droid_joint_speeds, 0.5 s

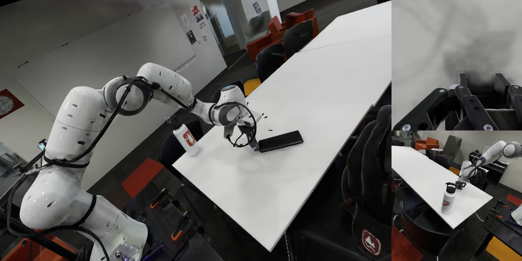R joints -7 56 2 -91 -4 148 48, 670 -64 18, 0 0 -100, 78 63 0, 37. Camera 195 -604 615, 36 82 -44, 68 -56 -48

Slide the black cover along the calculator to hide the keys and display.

[0.04, -0.20, 0.01, -0.21, 0.00, 0.01, 0.04, 0.07]
